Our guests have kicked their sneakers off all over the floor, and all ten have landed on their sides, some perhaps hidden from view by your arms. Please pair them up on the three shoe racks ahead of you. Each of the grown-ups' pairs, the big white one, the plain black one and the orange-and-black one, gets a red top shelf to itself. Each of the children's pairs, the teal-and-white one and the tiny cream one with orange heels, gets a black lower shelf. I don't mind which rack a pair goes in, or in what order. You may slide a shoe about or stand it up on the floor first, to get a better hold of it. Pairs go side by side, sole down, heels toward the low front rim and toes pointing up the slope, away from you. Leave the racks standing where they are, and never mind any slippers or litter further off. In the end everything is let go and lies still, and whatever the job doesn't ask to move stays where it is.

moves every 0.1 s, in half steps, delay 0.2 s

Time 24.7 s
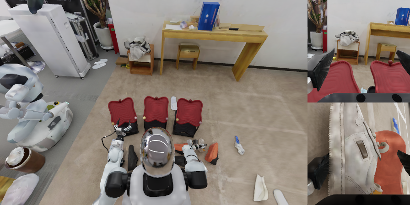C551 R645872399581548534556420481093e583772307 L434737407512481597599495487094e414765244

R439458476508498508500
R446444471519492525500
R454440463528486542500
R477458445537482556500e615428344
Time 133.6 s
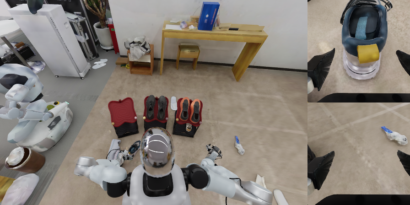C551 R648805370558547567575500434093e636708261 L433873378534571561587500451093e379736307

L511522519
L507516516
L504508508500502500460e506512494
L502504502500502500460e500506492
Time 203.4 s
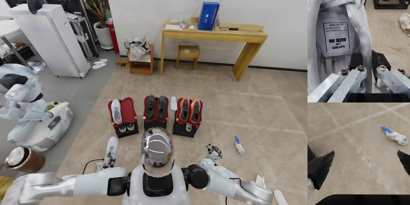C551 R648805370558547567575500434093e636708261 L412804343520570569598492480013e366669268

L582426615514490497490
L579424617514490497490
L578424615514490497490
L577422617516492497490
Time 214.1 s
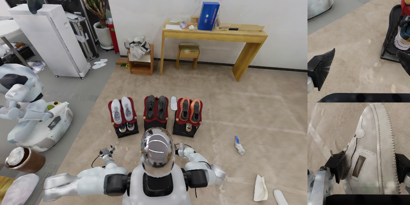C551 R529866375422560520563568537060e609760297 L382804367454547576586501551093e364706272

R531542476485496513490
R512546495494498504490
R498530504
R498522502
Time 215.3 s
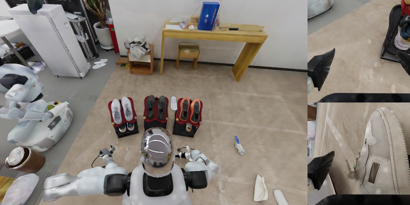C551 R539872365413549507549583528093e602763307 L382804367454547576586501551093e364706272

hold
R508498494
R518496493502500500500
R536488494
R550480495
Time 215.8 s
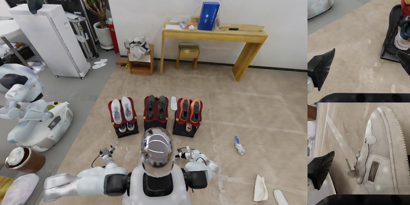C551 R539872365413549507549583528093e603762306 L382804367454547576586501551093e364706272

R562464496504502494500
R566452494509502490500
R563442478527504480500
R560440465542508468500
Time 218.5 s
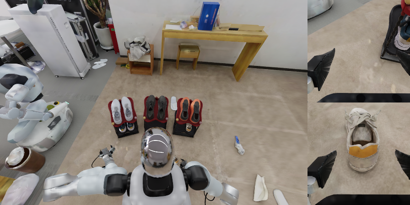C551 R560875356455560567583499556088e617750267 L382804367454547576586501551093e364706272

R480524527
R483520521
R485516515
R492510508498498500460
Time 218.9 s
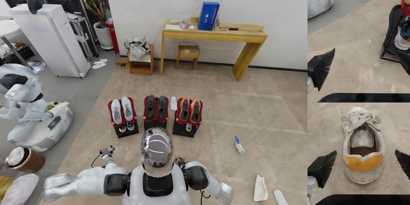C551 R557879361455559567583499556088e612755270 L382804367454547576586501551093e364706272

R496504502498498500460
R498498500500500500460e496502494
R500498498500500500460e496502492
R498498498500500502460
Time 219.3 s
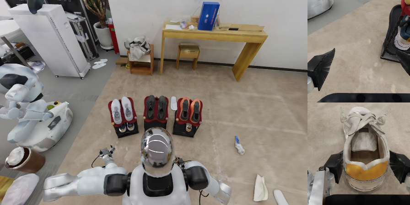C551 R556881363455560566583500556061e611757271 L382804367454547576586501551093e364706272

R496498500500500502460
R498478500500500500460
R500456500
R500422502
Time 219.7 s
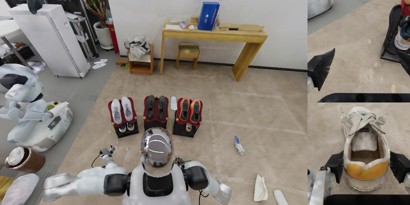C551 R556880363455560566583500556060e611756270 L382804367454547576586501551093e364706272

R502402502
R498408502
R496430500
R498464498
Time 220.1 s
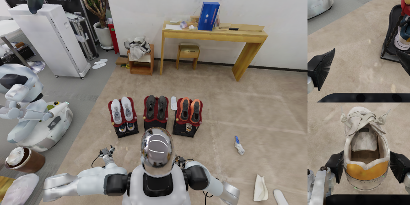C551 R556866363456560566583500556060e619748268 L382804367454547576586501551093e364706272

R500486498
hold
hold
R502496504
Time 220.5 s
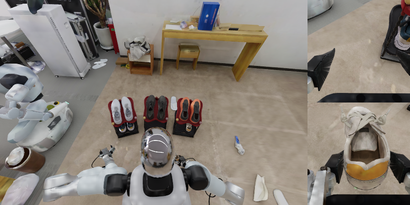C551 R555860362455560566583500556060e623743267 L382804367454547576586501551093e364706272

R502496504
hold
hold
hold
R509496519504504500490
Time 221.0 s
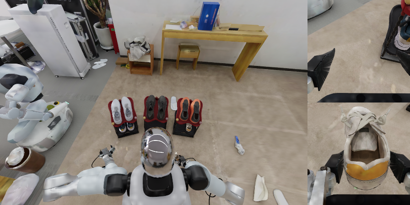C551 R556860363455560566583500556060e623743267 L382804367454547576586501551093e364706272

R520494537508508498490
R542488577516518499490
R556482607522524497490
R567478626526530498490
R569474632530534500490
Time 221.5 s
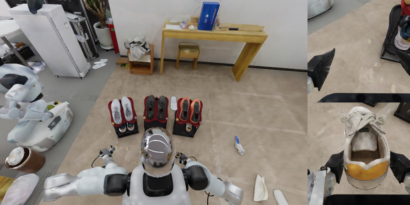C551 R561858372461555574587495549060e620746267 L382804367454547576586501551093e364706272

R566470634530538502490
R564468634530542504490
R542460635529546510490e406580535
R522458634529550514490e385584545
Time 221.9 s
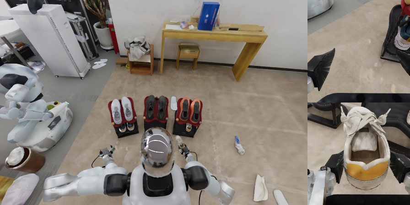C551 R576853398482539590596487525060e610757271 L382804367454547576586501551093e364706272

R499462626525542517490
R487472617519534517490
R496482608511522511490
R500490602506510506490
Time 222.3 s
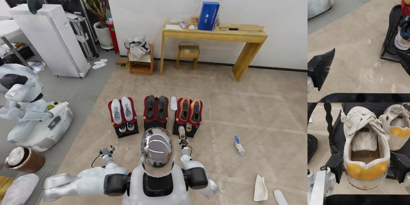C551 R581846422509522597600494493060e592770281 L382804367454547576586501551093e364706272

R513496593504506504490
R515500585504504502490
R510504569
R509506555
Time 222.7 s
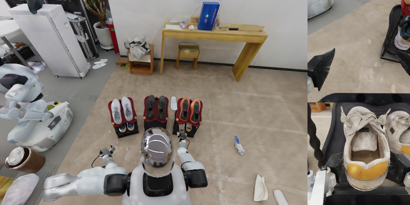C551 R582845440515519597599499485060e583774296 L382804367454547576586501551093e364706272

R506510538
R502510530500502500490
R501508520
R497504516
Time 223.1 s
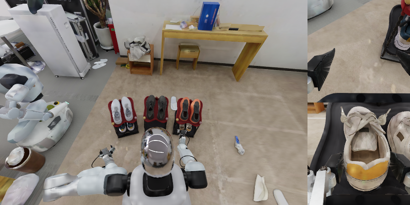C551 R584847450516518597599499484060e578774307 L382804367454547576586501551093e364706272

R497502510502500502517
R498500506502500502517
R498498502500500500515
R498502500500500500507
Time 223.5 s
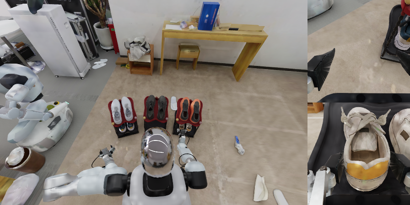C551 R584848452516518597599500484065e576773311 L382804367454547576586501551093e364706272

hold
R498504500
hold
hold
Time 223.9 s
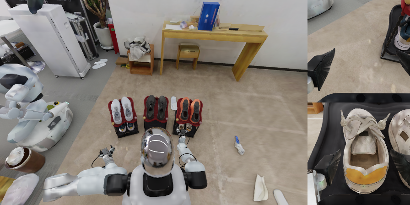C551 R584848452516518597599500484076e576773311 L382804367454547576586501551093e364706272

hold
hold
R499498488
R495496476
R493496450
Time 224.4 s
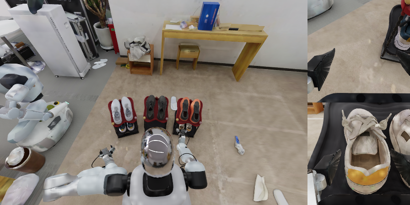C551 R583848452516518597599501484076e576773310 L382804367454547576586501551093e364706272

R490496429
R485494411
R484492403
R488488387496502500518
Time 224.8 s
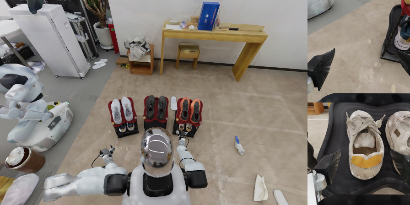C551 R582846443516517597599501483076e580775300 L382804367454547576586501551093e364706272

R495484376496506502518
R525470375494510504514
R555462381490514503505
R590442399490520503500e546454390
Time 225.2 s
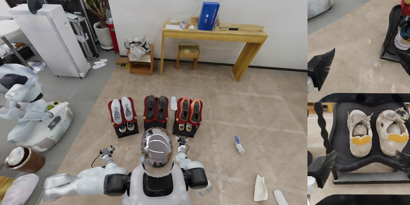C551 R580843421520520596598501480090e587773279 L382804367454547576586501551093e364706272

R605436412490522505500e542448400
R617430419490524505500
R619430421488524505500
R617430423488524505500
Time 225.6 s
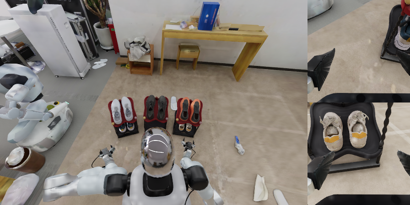C551 R598833402532528590594502466093e595764259 L382804367454547576586501551093e364706272

R616428427488524503500
R617428425488522503500
R614426426490522503500
R612430428490522503500e513442445
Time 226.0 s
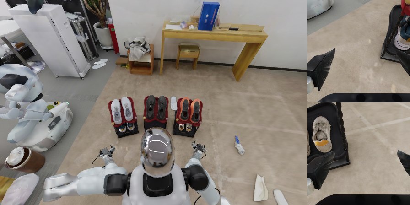C551 R621820387546538580586502449093e604752246 L382804367454547576586501551093e364706272

R606434432488522503500e505448450
R581448447492516502500
R554462465496510500500
R525484483
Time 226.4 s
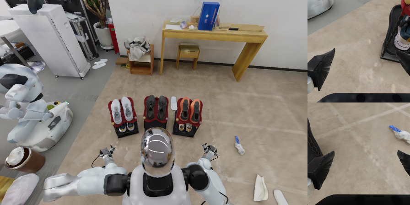C551 R643808373556546569577501437093e607741237 L382804367454547576586501551093e364706272

R508492494
hold
hold
hold
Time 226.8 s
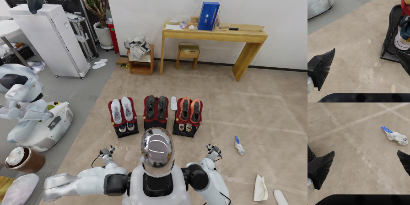C551 R648805370558547566575500434093e608738235 L382804367454547576586501551093e364706272

hold
hold
hold
hold
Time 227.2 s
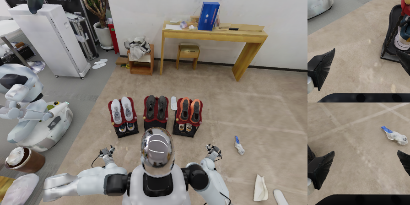C551 R647805370558547566575500434093e608738234 L382804367454547576586501551093e364706272

hold
hold
hold
hold
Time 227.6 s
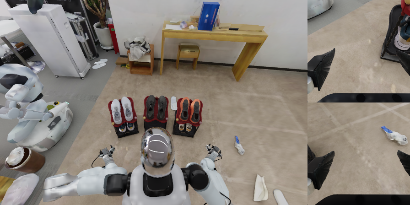C551 R648805370558547566575500434093e608738234 L382804367454547576586501551093e364706272

hold
hold
hold
